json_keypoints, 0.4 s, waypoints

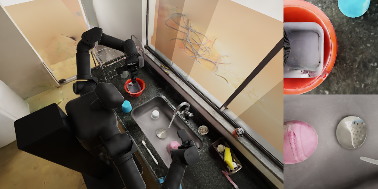R 369 -369 117, 8 32 -94, 97 -23 0, 94. L 370 230 266, 1 0 -100, 17 99 0, 0. Camera -12 -460 1181, 33 49 -81, 83 -56 0
{"right": {"points": [359.7, -407.5, 230.0, 313.5, -355.7, 116.7, 424.7, -381.8, 117.0]}, "left": {"points": [369.1, 230.3, 386.4, 371.7, 239.7, 266.4, 368.3, 220.0, 266.4]}}

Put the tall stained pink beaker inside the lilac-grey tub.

{"right": {"points": [363.3, -389.0, 180.6, 317.1, -336.8, 67.4, 428.6, -363.0, 67.7]}, "left": {"points": [368.9, 229.9, 386.3, 371.4, 239.5, 266.3, 368.1, 219.8, 266.3]}}
